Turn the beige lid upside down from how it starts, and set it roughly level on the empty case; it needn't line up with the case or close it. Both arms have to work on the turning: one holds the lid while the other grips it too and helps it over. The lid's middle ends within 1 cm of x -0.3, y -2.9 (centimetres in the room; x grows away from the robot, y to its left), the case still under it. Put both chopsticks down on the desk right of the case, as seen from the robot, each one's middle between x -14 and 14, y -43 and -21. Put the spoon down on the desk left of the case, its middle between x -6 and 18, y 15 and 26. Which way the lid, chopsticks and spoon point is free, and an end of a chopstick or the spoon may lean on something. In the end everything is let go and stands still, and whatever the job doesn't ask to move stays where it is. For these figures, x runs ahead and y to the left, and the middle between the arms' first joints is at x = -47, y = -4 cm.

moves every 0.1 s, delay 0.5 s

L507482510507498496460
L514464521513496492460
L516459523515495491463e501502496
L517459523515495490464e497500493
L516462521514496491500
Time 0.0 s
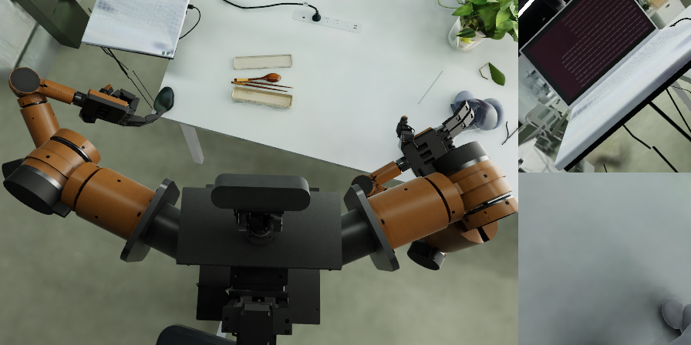C576 R639788365503562578400500504150e639781273 L376792397504537593600501495151e332773323

L516460522515495491500
L516460522515495491500
L516460523515495491500e513506504
L516460523514495491500e513505504
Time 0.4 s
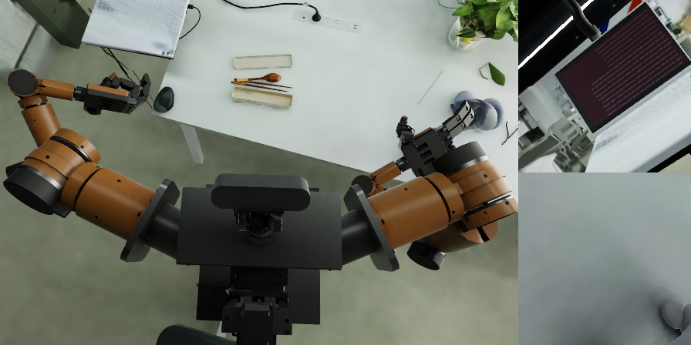C576 R639788365503562578400500504150e639781273 L382777406501519598599489501076e334775323

L517462522514496491500
L517460522515496490500
L516460522514495490500
L517459523515495491500
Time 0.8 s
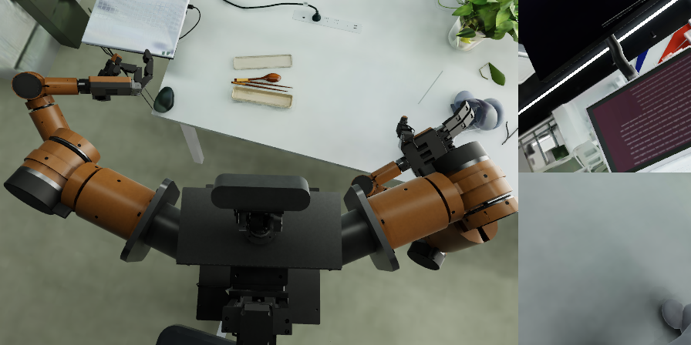C576 R639788365503562578400500504150e639781273 L389759415495496600596474504075e341778324

L517459523515496491500e528502513
L517460523514496490500e530500514
L517460523514495490500
L510477513508497494500
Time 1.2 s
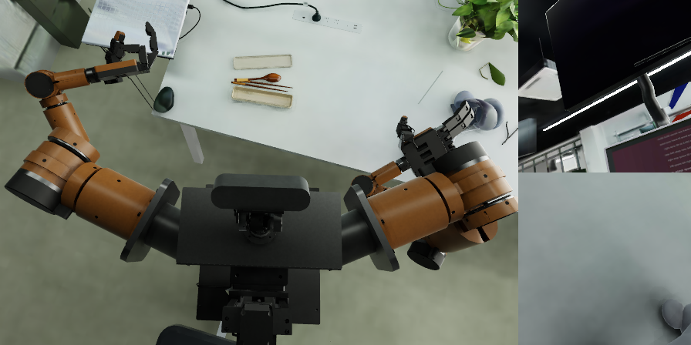C576 R639788365503562578400500504150e639781273 L397741425486476596591458503075e350780327

L503495502
hold
hold
hold
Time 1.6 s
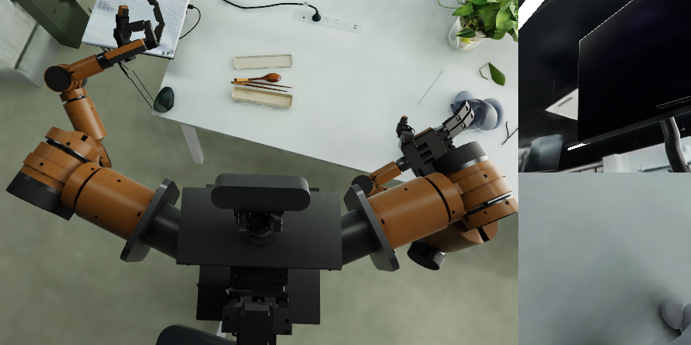C576 R639788365503562578400500504150e639781273 L404723435474458587584445499075e363781332

hold
L502500501e500499501
L506501504501500502500e502499503
L512503506502500504500e504498505
L518504509504500506500e507498506
L525505511505500508500e510497507
L532506511506500510500e512496508
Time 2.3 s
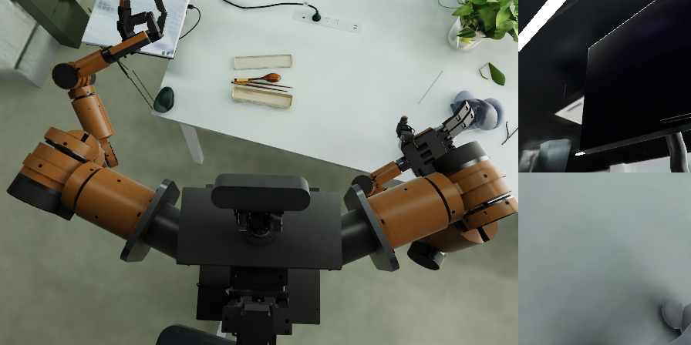C576 R639788365503562578400500504150e639781273 L406720437471455585582442498075e368781334

L540507511508501512500e515495509
L548508510509502513500e516494510
L556509507511503516500e517493511
L564510502513505518500e519491512
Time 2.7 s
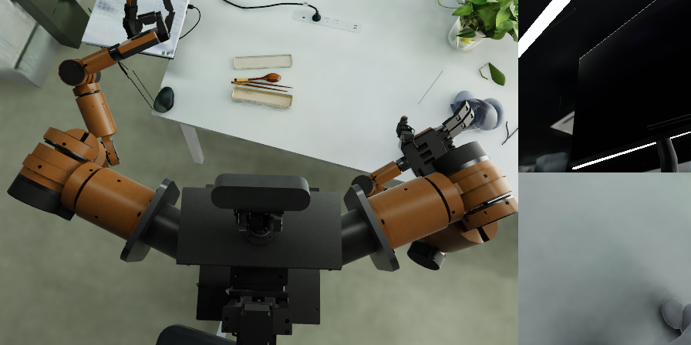C576 R639788365503562578400500504150e639781273 L411721439474450582585448495075e369780336

L571510497515507520500e520490513
L577512490518509522500e520488513
L580514483520510523500e520488512
L584517475522512525500e521486513
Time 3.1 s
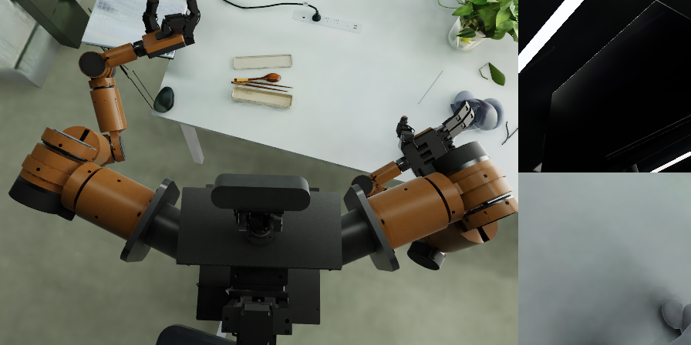C576 R639788365503562578400500504150e639781273 L432725444488433574594469487075e377778340

L582521467524514526500e520485513
L581526461527516528500e520484512
L574532456528518528500e520483512
L566537452530520529500e519482511
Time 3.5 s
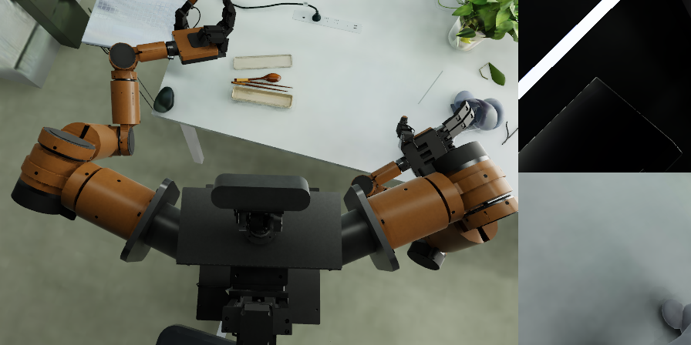C576 R639788365503562578400500504150e639781273 L464731440519417552596505473075e385773345

L557543452532521530500e519481510
L546548455533521530500e518481509
L533552460534522530500e516481508
L520553467534523530500e515481508
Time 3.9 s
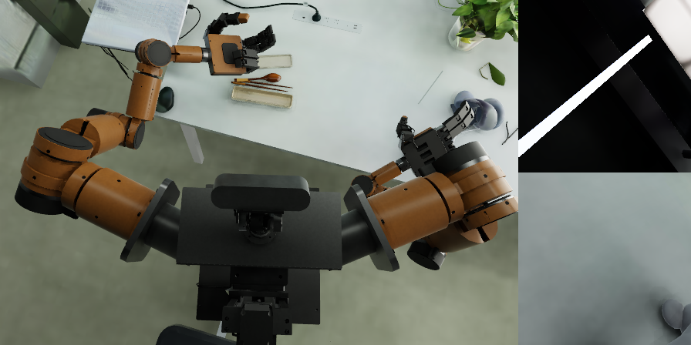C576 R639788365503562578400500504150e639781273 L499742423561421507576555466075e394767349

L508550478533522530500e514481507
L498546489533521530500e513481507
L490540500531519528500e511482506
L484532509530518527500e510483505
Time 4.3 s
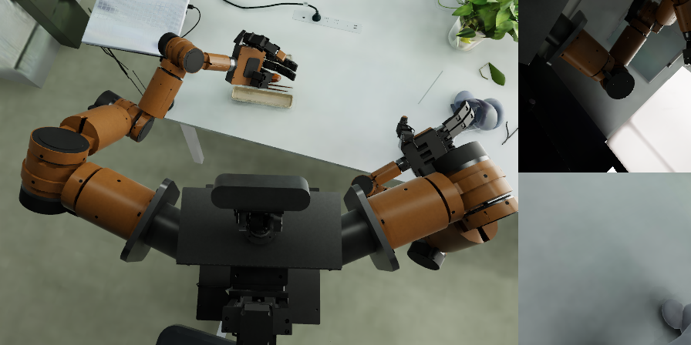C576 R639788365503562578400500504150e639781273 L520763402580466451532594488075e402759353

L480524516528516526500e510484504
L478516521526515525500e509485504
L479508524524513523500e508486503
L481502525521510520500e506487503
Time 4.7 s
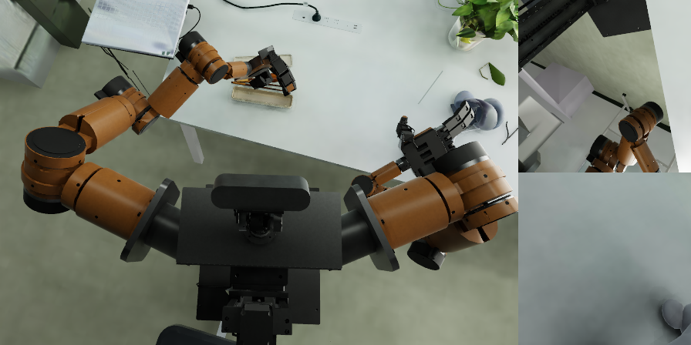C576 R639788365503562578400500504150e639781273 L522785394559533426492593536075e408751356

L483498523517508516500e505490503
L487495519514506513500e503492502
L491496514510504509500e503494501
L495497508505503505500e501497501
